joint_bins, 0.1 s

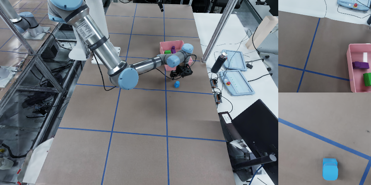R joints 56 -50 67 -79 125 111, 684 -335 92, 0 0 -100, -93 -37 0, 87. L joints -48 -127 -126 -64 -98 -68, 523 248 369, 42 8 -91, 20 -98 0, 87. Camera 423 -1137 1021, -4 56 -83, 100 8 0

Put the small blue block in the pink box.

128 128 125 132 128 129 254 128 128 128 128 128 128 254
